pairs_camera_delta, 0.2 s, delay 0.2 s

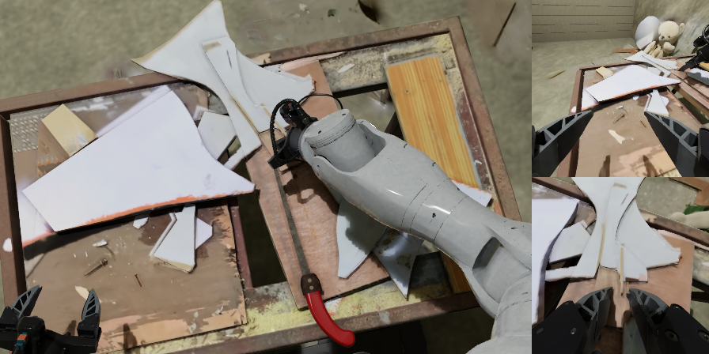R 46 -70 1222, -28 -13 95, 81 -57 16, 27. L -314 184 1028, 7 -62 78, 100 7 -3, 79. Camera 1205, 0 -26 -97

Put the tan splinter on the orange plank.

R: position x=-1 y=-1 z=+9 rotation rx=+0.3 ry=+0.4 rz=-0.4 grip=-1
